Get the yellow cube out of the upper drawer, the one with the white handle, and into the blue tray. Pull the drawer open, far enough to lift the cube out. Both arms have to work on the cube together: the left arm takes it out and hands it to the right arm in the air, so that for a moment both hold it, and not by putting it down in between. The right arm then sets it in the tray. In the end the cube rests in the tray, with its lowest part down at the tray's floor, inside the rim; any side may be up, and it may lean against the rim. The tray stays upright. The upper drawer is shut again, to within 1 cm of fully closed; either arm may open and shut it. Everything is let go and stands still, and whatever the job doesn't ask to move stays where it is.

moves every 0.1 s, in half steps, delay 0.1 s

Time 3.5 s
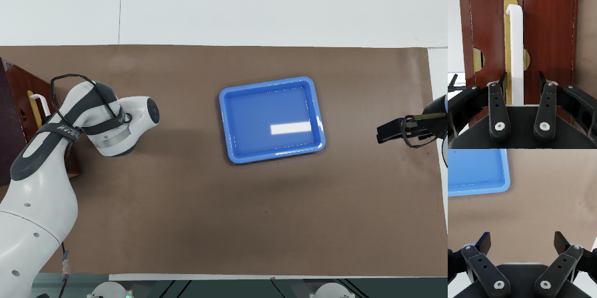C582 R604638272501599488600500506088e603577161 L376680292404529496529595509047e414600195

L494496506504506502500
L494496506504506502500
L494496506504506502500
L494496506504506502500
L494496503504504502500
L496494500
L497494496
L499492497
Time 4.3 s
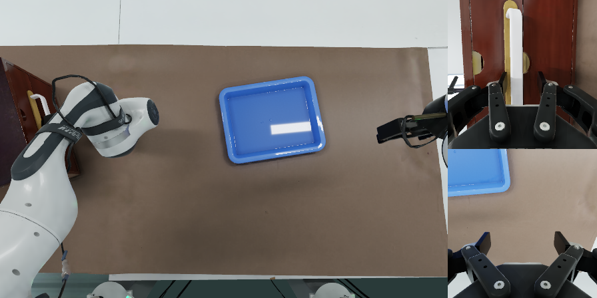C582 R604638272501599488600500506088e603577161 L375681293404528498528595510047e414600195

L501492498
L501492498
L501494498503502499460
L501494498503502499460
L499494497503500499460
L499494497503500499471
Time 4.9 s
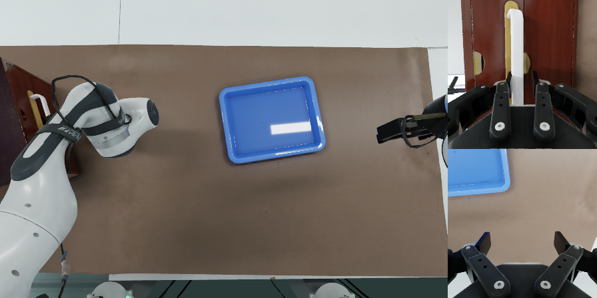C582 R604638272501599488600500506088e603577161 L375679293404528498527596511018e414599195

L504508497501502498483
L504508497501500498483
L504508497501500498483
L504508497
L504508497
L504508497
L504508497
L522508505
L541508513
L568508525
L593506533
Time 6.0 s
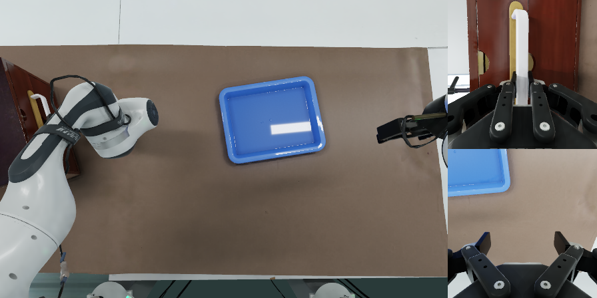C582 R604638272501599488600500506088e603577161 L376679293404528500528595511018e415600195

L595506534
L604506539
L606504540498494499490
L596504537496492498490
L593502538494492499490
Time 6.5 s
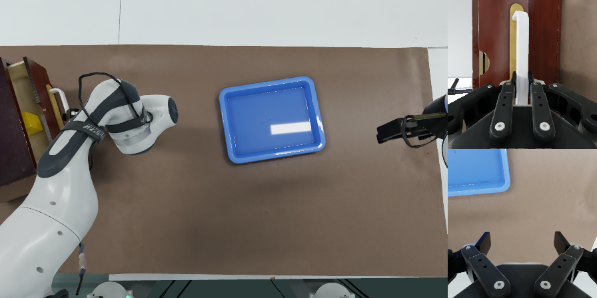C582 R604638272501599488600500506088e603577161 L391680299404528503528595512018e420605198

L585502536494492499490
L577500534494492499490
L566500530495492497490
L549498523495494497490
L539498521495494497490
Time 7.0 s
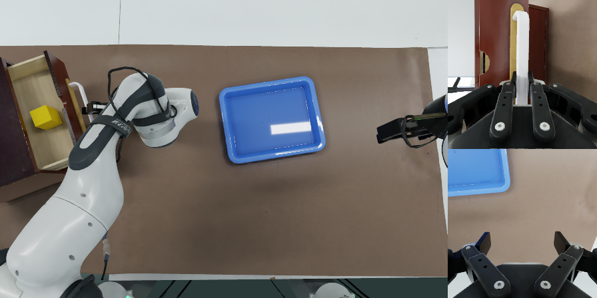C582 R604638272501599488600500506088e603577161 L403680303404527502528595512018e426612202

L534498518495494497490
L531498519495494497490
L531496519495494497490
L531496519495494497490
L529496518495494497490
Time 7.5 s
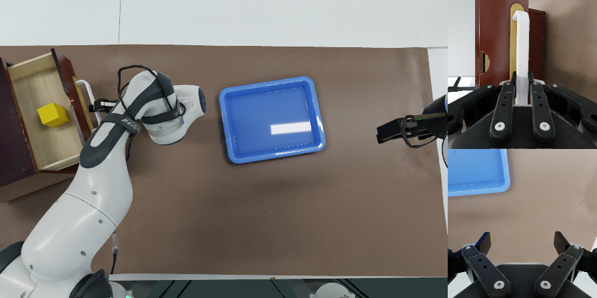C582 R604638272501599488600500506088e603577161 L407680304404527502528595512018e428615203

L529496518495494497490
L524496515495494497490
L519496512495494497490
L512496511495494497490
L509496509495494497490
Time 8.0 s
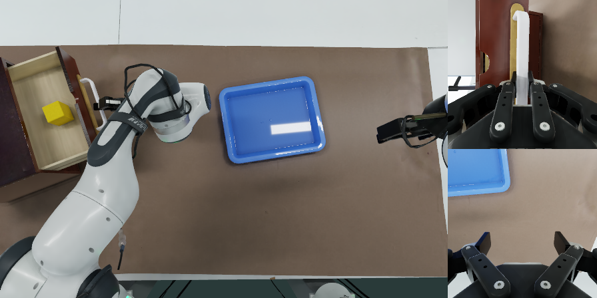C582 R604638272501599488600500506088e603577161 L410680306404528502528595513018e430619204

L507496508495496497490
L507496508494496499490
L508496506494496499490
L508496506494496499490
L508496506494496499490
L508496506494496499490
L508496506494496499490
L508496506495496497490
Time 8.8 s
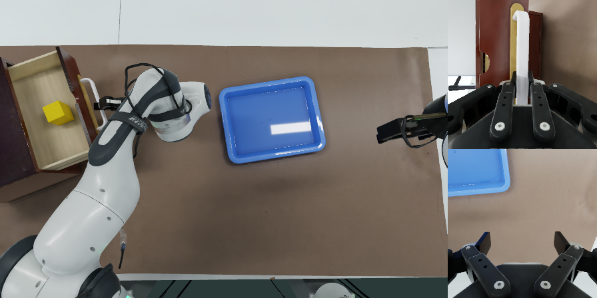C582 R604638272501599488600500506088e603577161 L410680306404527501527595512018e430619205

L507496508
L507496508
L505496507
L505496507
L505496507
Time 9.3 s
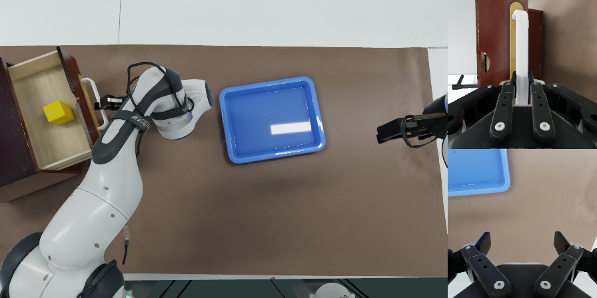C582 R604638272501599488600500506088e603577161 L410680306404526499526596510018e431622206

L505496507
L505494507500500496529
L508494506500500496529
L526486507504496493529
L543476505509494491520
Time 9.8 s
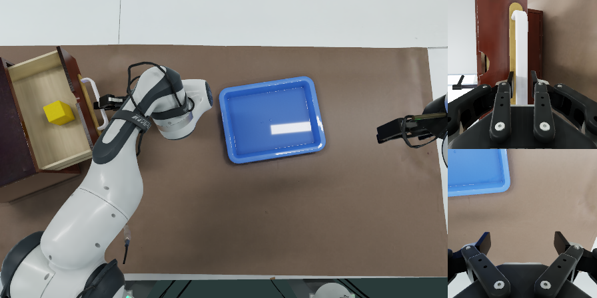C582 R604638272501599488600500506088e603577161 L411681307404527499527596510040e431623206

L545464501522486484509
L541454495531478480500
L529452493540472476500
L515452492544468473500
L506456492545468474500
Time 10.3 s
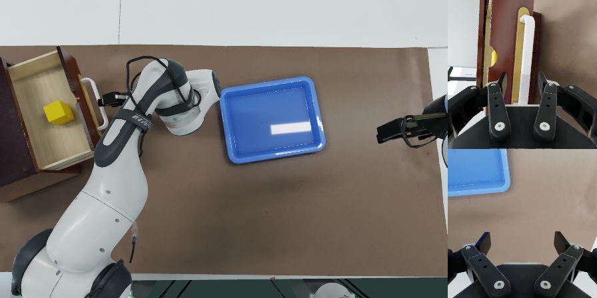C582 R604638272501599488600500506088e603577161 L418675307406535497533591524049e433625206

L500458491545466474500
L497460489546466472505
L493456487546466472505
L494452486546466472506
L496450486547468471500
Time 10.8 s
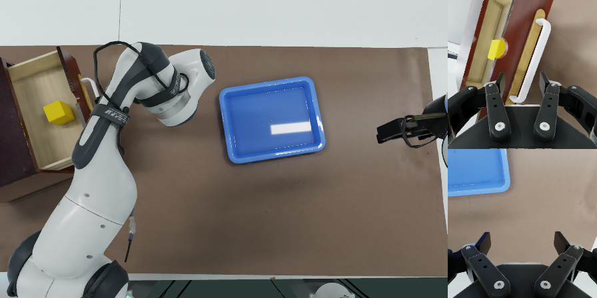C582 R604638272501599488600500506088e603577161 L419670307414550492538575555054e431623206

L496450486547468471500
L495452488545468470500
L490456485543466471500
L486460484543466471500
L481462481541464470506
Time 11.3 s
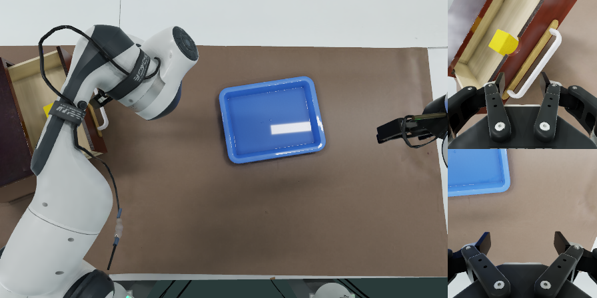C582 R604638272501599488600500506088e603577161 L419663307424565491535551578054e426616204

L479464480539464469506
L475464475536462469508
L471466473535462469500
L468468472533460468506
L466472471531460467500
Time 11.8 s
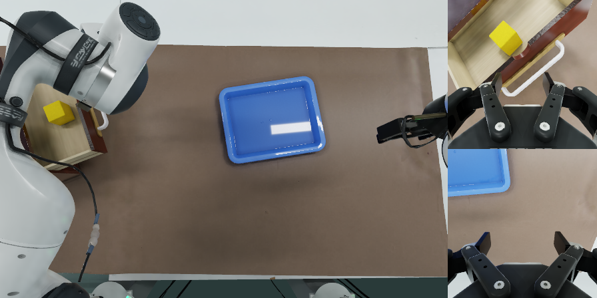C582 R604638272501599488600500506088e603577161 L416659307437578492525530592063e419608201

L460474470527458467507
L456476468523456465500
L452480468521456464506
L449484468520456463500
L447486468518456462506
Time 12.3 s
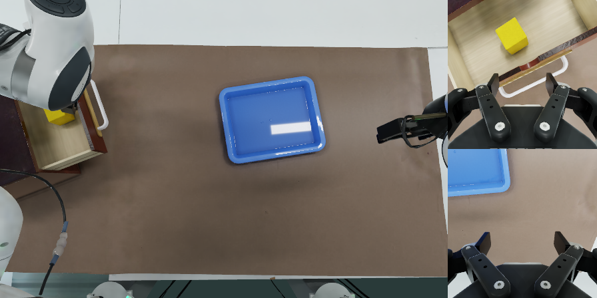C582 R604638272501599488600500506088e603577161 L406657306459591490505513599072e409600196

L445486467515454463500
L445486467515454463507
L445488467515454463500
L450496467517456468506
L455500465517460473500
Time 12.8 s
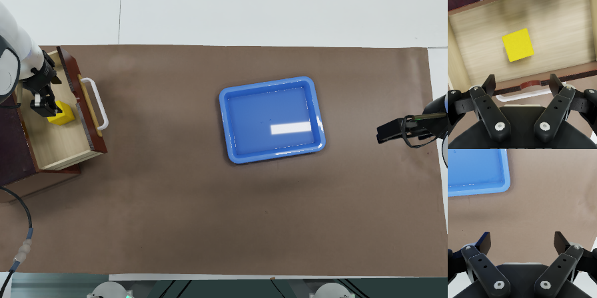C582 R604638272501599488600500506088e603577161 L395658305483598490483507598080e401595192

L467502464515466476500
L482498466511474483500
L489496465511478488500
L496496469510480489500
L497498471510482489500
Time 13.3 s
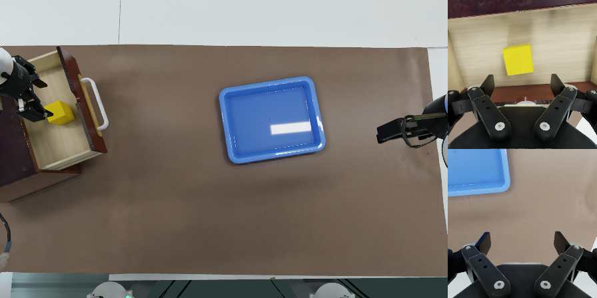C582 R604638272501599488600500506088e603577161 L389660303493600493472505596082e396592188

L495498470509482491500
L491498470509482491500
L491496470509482491500
L494492472509484491500
L499488472508486493500
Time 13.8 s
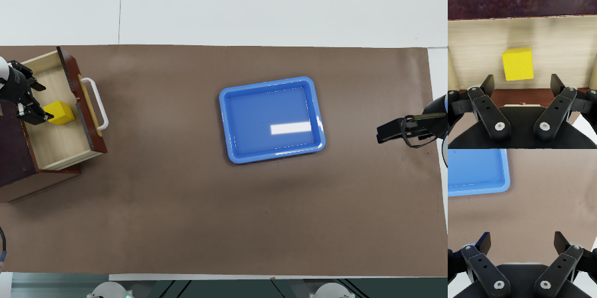C582 R604638272501599488600500506088e603577161 L386663303497600496467503594082e396590185

L504484475507488495500
L508484477505490496500
L509482478505490496500
L509484480505490496500
L509484480505490496500
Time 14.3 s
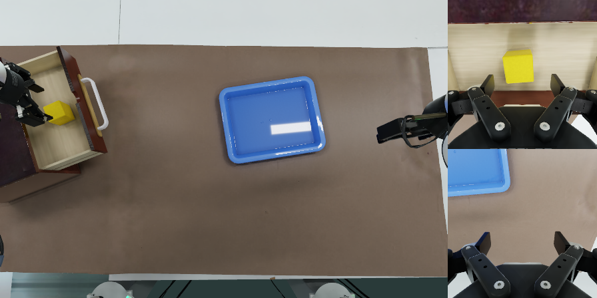C582 R604638272501599488600500506088e603577161 L386663302498600497466502594082e395589183

L509484480505490496500
L509482480505490496500
L509482480505490496500
L507484479504492497500
L505488482504494497500
L504492484502494496500
L504494484502494496500
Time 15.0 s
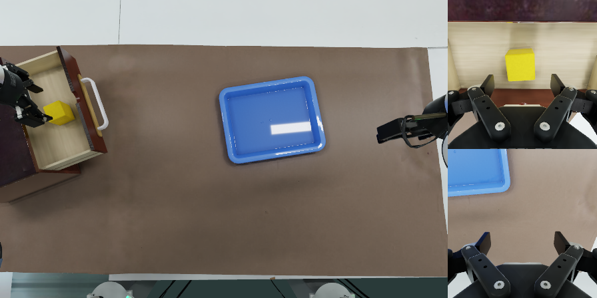C582 R604638272501599488600500506088e603577161 L386662301498600498464501593082e395588182

L504494484502494496500
L503492486502494496500
L503492486504494497500
L503492486504494497500
L503492486504494497500
L504490484
L504490484
L501490485
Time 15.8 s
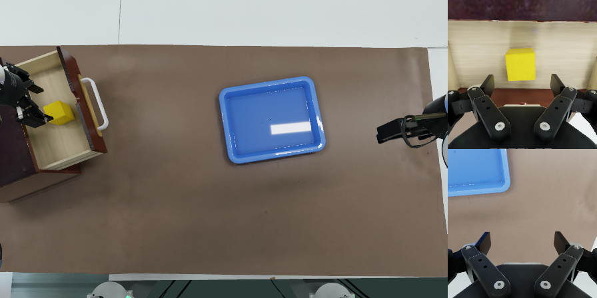C582 R604638272501599488600500506088e603577161 L386662301499600499463501593082e395588182

L502492488
L501494489
L502496492
L502496492
L502496492
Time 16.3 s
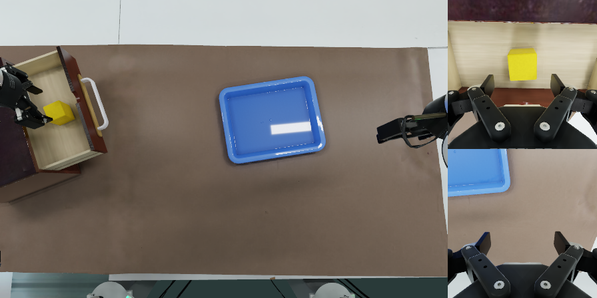C582 R604638272501599488600500506088e603577161 L386662300499600499462500593082e395587181

L502496492
L501496494
L503496495
L503496495
L503496495
L503496495
L503496495
L503496495
L503496495
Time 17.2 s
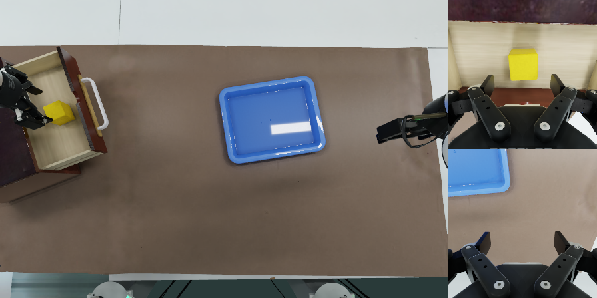C582 R604638272501599488600500506088e603577161 L387661300499600499462500592082e395587180

L500498496
hold
hold
hold
hold
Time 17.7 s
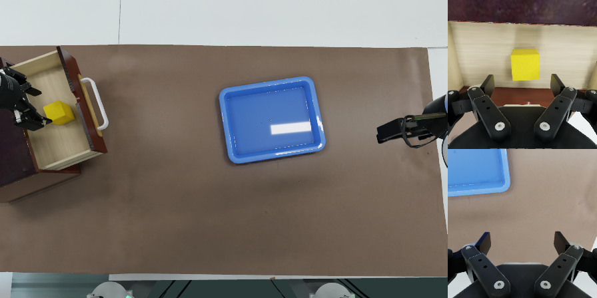C582 R604638272501599488600500506088e603577161 L386661299500600500461500592082e395586179

hold
L501518503
L503536504
L502554501
L502568501
L502572501
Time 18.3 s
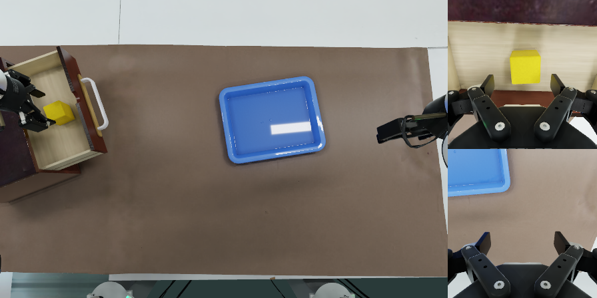C582 R604638272501599488600500506088e603577161 L387665299500600500461500592082e395586179

L503574504
L502564505
L503554508
L502536510
L501520512
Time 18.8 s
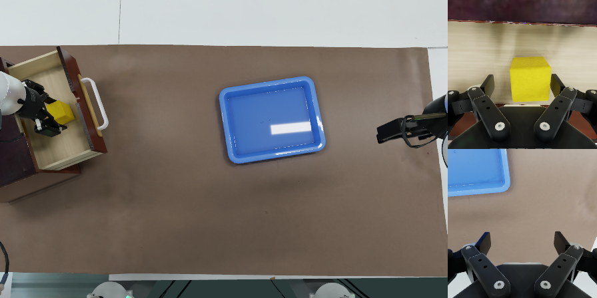C582 R604638272501599488600500506088e603577161 L387677298500600500461500592082e395586180

L501510512497502501460
L501506512497502501460
L501506512497502501460
L501506512497502501460
L501506512497502501460
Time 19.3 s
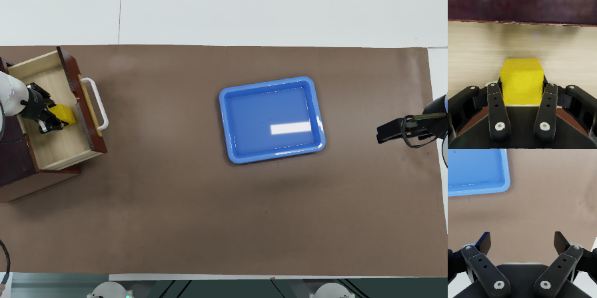C582 R604638272501599488600500506088e603577161 L387678298500600500461500592045e395587180

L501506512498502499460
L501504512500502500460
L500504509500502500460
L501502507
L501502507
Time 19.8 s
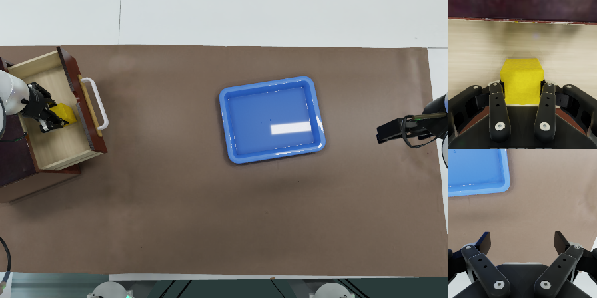C582 R604638272501599488600500506088e603577161 L387678299500600500461500592045e395587181

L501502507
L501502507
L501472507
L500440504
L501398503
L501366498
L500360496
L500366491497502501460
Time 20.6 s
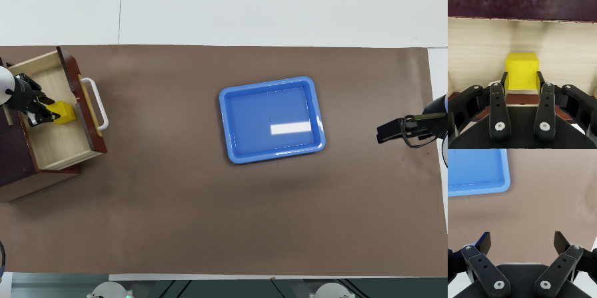C582 R604638272501599488600500506088e603577161 L387663301500600500461500592037e395587181

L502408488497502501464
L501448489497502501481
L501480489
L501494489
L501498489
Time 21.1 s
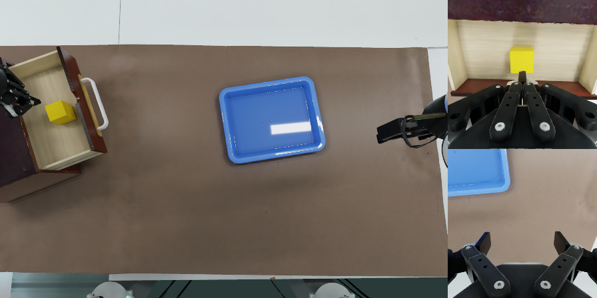C582 R604638272501599488600500506088e603577161 L387652301500600500461500592001e395587181

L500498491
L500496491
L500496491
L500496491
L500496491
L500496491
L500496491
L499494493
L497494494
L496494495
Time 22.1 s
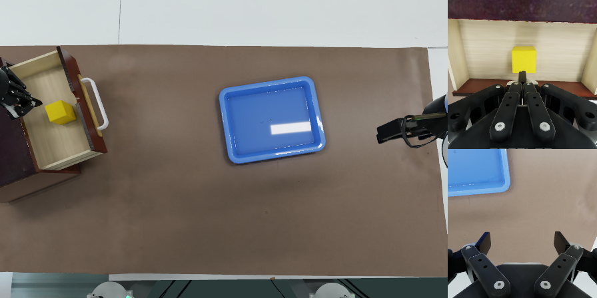C582 R604638272501599488600500506088e603577161 L387653300500600499462501592001e395587181

L496494495
L496498495502500501540
L496502495502500501540
L496506495502500501540
L497510496502500501540
L497514496502500501540
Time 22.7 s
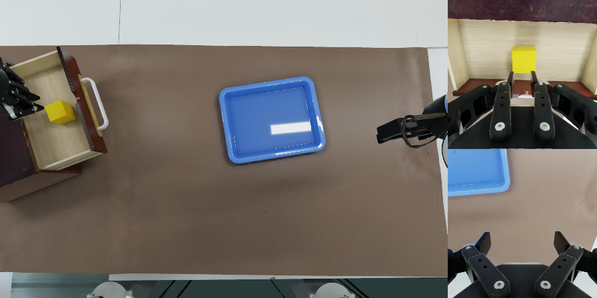C582 R604638272501599488600500506088e603577161 L387653300500600499462501592040e395587181

L496518498502500501540
L496532498502500501529
L497544501502500501516
L496558503
L498566504
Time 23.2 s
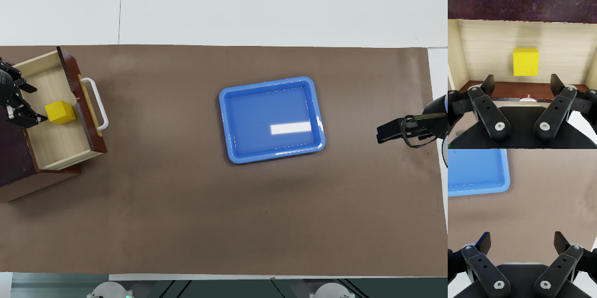C582 R604638272501599488600500506088e603577161 L387656299500600498462502592082e395587181

L496574503
L497578501
L496580500
L496580498
L496570498
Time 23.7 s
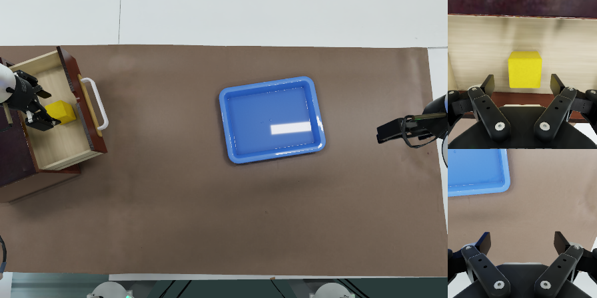C582 R604638272501599488600500506088e603577161 L388671300500600497462503592082e395588182

L496560498
L496538498
L496520500
L496508500506500501460
L496502500506500501460
